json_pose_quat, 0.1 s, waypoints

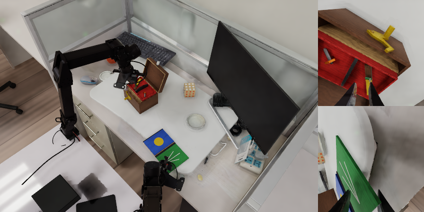R 204 -194 6, 78 20 -59, -57 -17 -81, 36. L 368 209 131, 18 -13 -97, -38 90 -19, 19. Camera -150 -491 1063, 43 43 -79, 71 -70 0
{"right": {"position": [0.204, -0.194, 0.006], "rotation": [0.353, -0.711, 0.539, -0.281], "gripper": 0.036}, "left": {"position": [0.368, 0.209, 0.131], "rotation": [0.076, -0.203, 0.973, -0.083], "gripper": 0.019}}

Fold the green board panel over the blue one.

{"right": {"position": [0.206, -0.192, 0.025], "rotation": [0.320, -0.769, 0.451, -0.320]}, "left": {"position": [0.368, 0.209, 0.130], "rotation": [0.078, -0.201, 0.973, -0.084]}}
